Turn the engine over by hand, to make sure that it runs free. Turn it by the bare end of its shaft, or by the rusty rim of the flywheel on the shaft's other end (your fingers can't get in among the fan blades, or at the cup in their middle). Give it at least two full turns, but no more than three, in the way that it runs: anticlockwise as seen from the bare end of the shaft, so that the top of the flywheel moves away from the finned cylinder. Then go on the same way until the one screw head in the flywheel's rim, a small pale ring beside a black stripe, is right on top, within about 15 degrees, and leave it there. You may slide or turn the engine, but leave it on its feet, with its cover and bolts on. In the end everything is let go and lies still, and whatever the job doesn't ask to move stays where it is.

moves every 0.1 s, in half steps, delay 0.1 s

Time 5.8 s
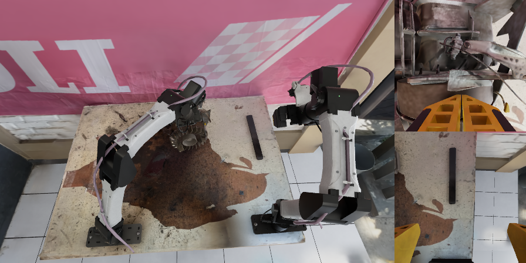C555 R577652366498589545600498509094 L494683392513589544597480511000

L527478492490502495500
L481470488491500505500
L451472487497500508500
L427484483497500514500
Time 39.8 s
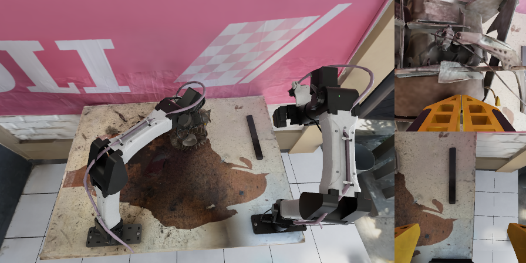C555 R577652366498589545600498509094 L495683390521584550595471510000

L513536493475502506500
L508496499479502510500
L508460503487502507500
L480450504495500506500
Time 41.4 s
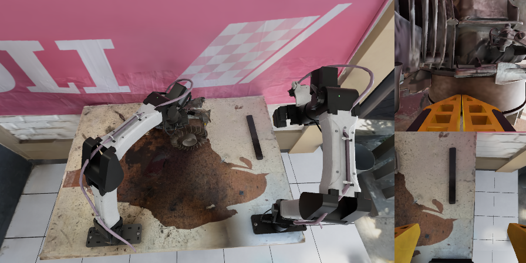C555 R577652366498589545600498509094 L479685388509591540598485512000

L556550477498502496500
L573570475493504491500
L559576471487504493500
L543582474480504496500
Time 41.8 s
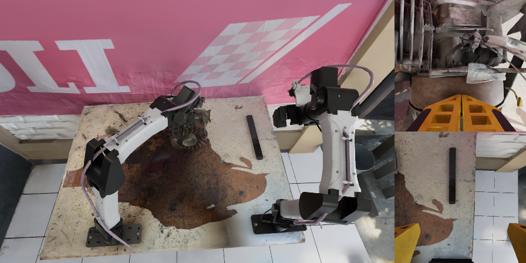C555 R577652366498589545600498509094 L489683390513585550597479511000

L532586477476504498500
L528590481474504496500
L530594485476506494500
L527566489476506498500
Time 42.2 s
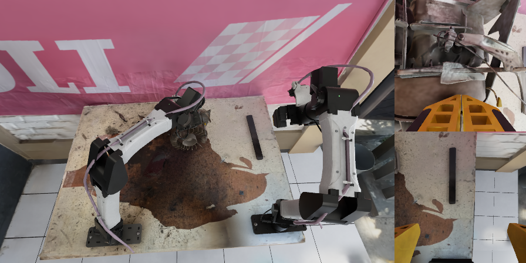C555 R577652366498589545600498509094 L494683390519584551596473510000

L517538492475504506500
L508496497479502510500
L508460501485500509500
L508462505
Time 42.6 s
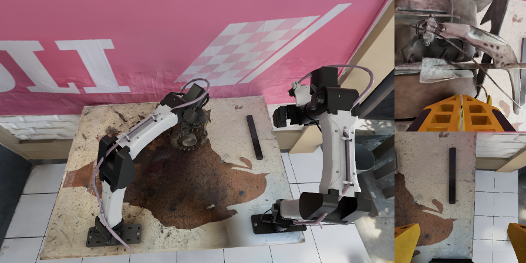C555 R577652366498589545600498509094 L497684389516591538597478512000

L511466513505500494500
L504484504504500496500
L500494500
L500496502
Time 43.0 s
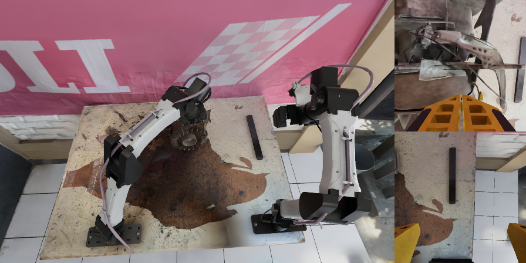C555 R577652366498589545600498509094 L498680390518590539596476512000

L500496502
L500494502
L500496502
L500496502
L500496500
L500496500
L500496500
hold
L470486499502500502500
L442476497501500506500
L418466492501500510500
L426462493501500508500
L421480490503502510500
L415506484501502512500
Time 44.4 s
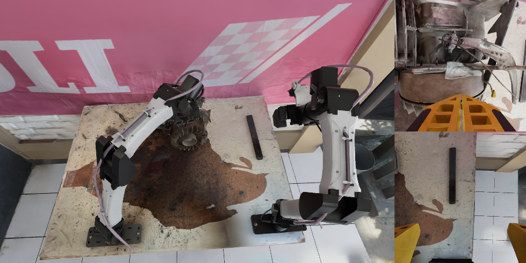C555 R577652366498589545600498509094 L489677389515591540597479512000

L403522483498502516500
L423512489501502512500
L454522494501502510500
L478538494503502508500
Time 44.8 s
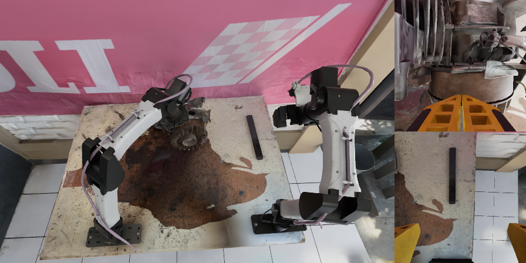C555 R577652366498589545600498509094 L479681388512591539598483512000

L507552485501502508500
L529550475499500508500
L534536475
L553554475494500497500
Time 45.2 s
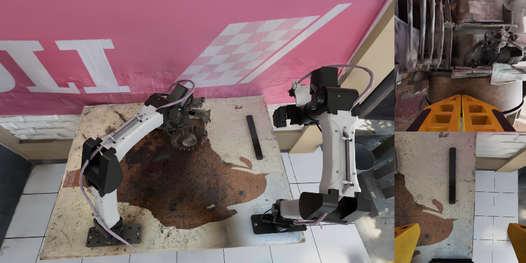C555 R577652366498589545600498509094 L481684388508589544598485512000

L567572474491502493500
L555576471486504495500
L543582474480504498500
L532588479476504498500
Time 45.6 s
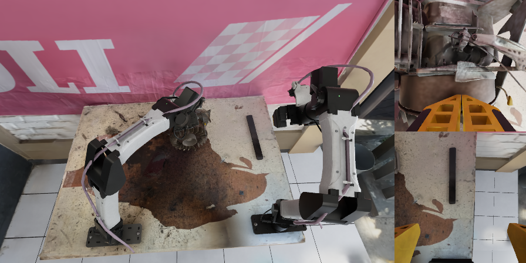C555 R577652366498589545600498509094 L490683389515585551597477511000

L530590483474506498500
L531594487474506496500
L527568492476506500500
L520538496476504504500
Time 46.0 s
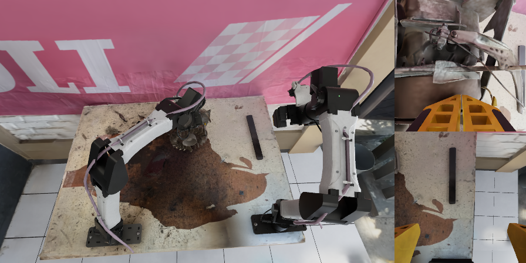C555 R577652366498589545600498509094 L496684390522584549595470510000

L512498499479502508500
L512462501485502509500
L482452504493500505500
L455452506502500504500
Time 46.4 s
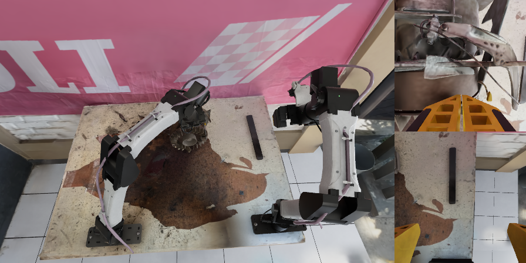C555 R577652366498589545600498509094 L497680389517590540596476512000

L426468497499500510500
L432466498501502508500
L422478493503502508500
L415500484501502510500
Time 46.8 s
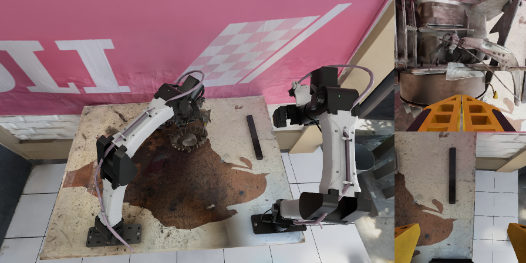C555 R577652366498589545600498509094 L490678390514591539597479512000

L405520481499502514500
L427514487499502512500
L457524490501504510500
L480538494503504506500
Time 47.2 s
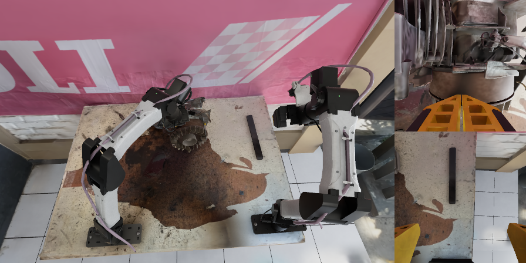C555 R577652366498589545600498509094 L479681388511591539598483512000

L505550484499502506500
L528550477499500506500
L532536477
L553554475496500500500
